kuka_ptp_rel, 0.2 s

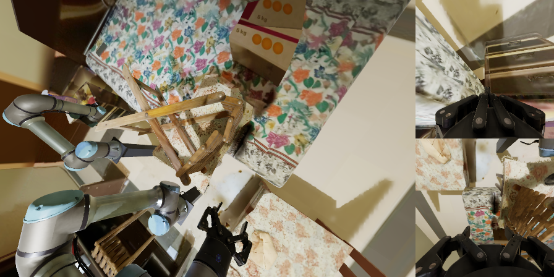R joints 23 -114 104 -92 -64 -62, 372 -584 1004, 47 2 -88, 2 100 3, 87. L joints 158 -29 113 -215 -97 8, 151 1002 453, 34 57 -75, -85 52 0, 0. Camera 555 -513 1458, -6 28 -96, 54 -80 -27

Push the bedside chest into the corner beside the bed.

R: GRIP(87.4)
L: PTP_REL {A1 -0.42, A2 -0.20, A3 -0.79, A4 0.26, A5 0.19, A6 -0.38}
